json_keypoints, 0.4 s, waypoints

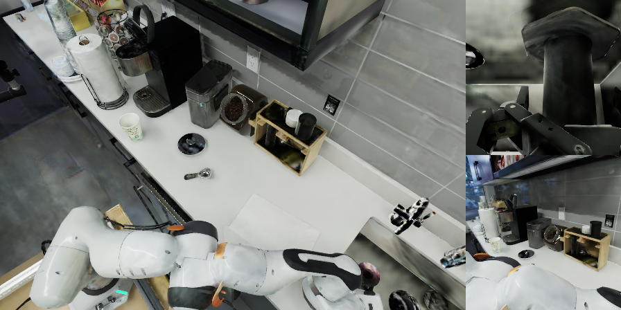R 682 -570 -88, 75 2 -66, -4 100 -1, 88. Camera 201 -421 956, 37 45 -81, 77 -64 0
{"arm": {"points": [592.0, -572.5, -8.1, 683.5, -623.7, -87.4, 679.6, -516.2, -88.4]}}

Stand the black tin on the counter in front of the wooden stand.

{"arm": {"points": [565.9, -564.1, 141.4, 656.2, -614.8, 60.4, 652.5, -507.3, 60.4]}}
